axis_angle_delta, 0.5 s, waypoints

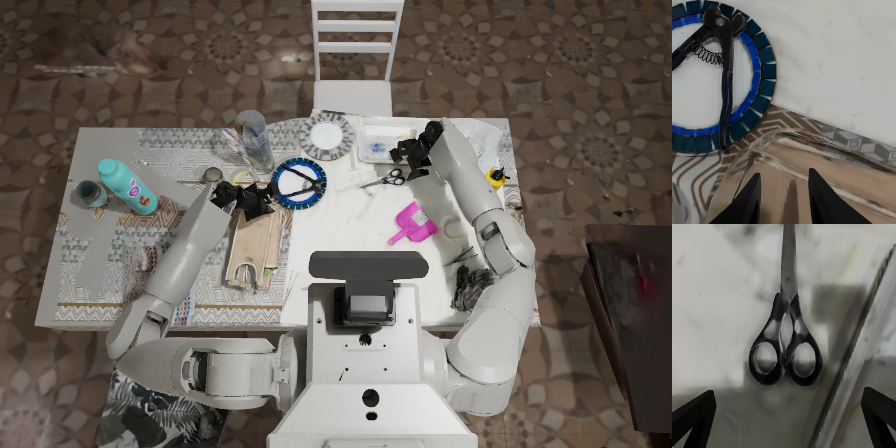R 678 -189 70, -11 36 -93, 94 33 1, 89. L 502 257 122, 17 -52 -84, -96 -28 -2, 29. Camera -15 51 1409, 34 0 -94, 1 -100 1

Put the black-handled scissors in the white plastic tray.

right position: -0.8 2.0 -4.4; rotation: -0.02 -0.10 -0.99 0.4
left position: 0.1 0.1 -0.1; rotation: 0.82 0.57 0.05 0.5; gripper: 3.1
